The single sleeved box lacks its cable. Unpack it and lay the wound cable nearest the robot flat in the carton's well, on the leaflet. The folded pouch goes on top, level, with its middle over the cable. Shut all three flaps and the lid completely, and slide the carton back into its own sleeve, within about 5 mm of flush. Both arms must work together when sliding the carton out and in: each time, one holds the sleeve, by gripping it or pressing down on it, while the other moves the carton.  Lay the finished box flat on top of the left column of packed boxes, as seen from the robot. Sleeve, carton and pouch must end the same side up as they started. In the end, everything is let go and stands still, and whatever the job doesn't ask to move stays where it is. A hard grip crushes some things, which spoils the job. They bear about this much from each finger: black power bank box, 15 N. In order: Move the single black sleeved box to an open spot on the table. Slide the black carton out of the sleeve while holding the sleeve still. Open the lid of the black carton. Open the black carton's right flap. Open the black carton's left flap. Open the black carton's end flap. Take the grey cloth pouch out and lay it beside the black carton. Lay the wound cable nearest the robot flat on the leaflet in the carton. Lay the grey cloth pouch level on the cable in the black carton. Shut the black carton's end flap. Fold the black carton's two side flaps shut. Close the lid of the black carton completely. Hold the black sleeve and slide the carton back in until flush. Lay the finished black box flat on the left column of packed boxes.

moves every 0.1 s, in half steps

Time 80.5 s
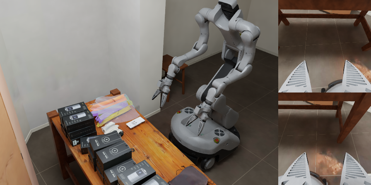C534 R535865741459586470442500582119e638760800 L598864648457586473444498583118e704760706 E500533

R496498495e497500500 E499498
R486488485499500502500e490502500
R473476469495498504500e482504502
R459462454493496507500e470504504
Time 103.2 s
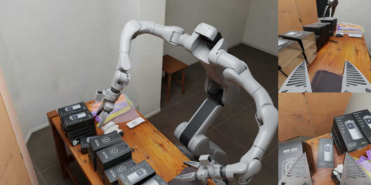C534 R430782582454588491480500598119e482670665 L549803502422547542549505587118e659716519 E500549

R483528493e498520489
R472558488e497540476
R464584485502498497500e498560464
R463602487e501574460
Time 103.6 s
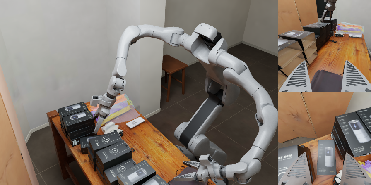C534 R423793580454588491480500598119e482678661 L549803502422547542549505587118e659716519 E500549

R468614493502498494500e505582460
R478616500502498494500e509584465
R488604504502498494500e513578470
R498586506503498495500e514564476
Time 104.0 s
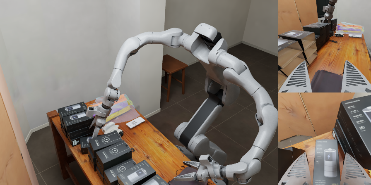C534 R417812579457590491480501598119e484692655 L549803502422547542549505587118e659716519 E500549

R504558505e511542483
R506530502e506520492
R504510498
R503504499
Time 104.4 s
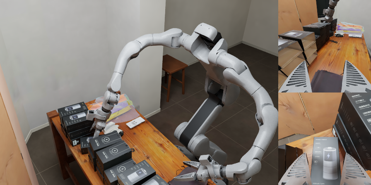C534 R417817580458590491480500598119e485696653 L549803502422547542549505587118e659716519 E500549

R503504499
R503504499
R503504499
R503504499
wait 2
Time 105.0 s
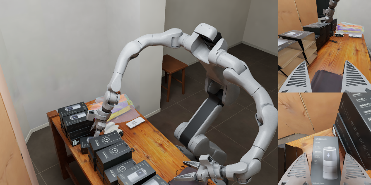C534 R418818580458590491479500598119e485697653 L549803502422547542549505587118e659716519 E500549

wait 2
R501504498498500499495
R501506498498500499495
R499510502500502500495
R499512502500502500495
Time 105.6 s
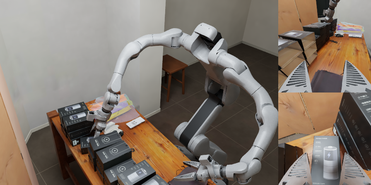C534 R418819580458590491480500598111e485698653 L549803502422547542549505587118e659716519 E500549

R499512502e505524503
R499506502e504522505
R500514514
R500512507
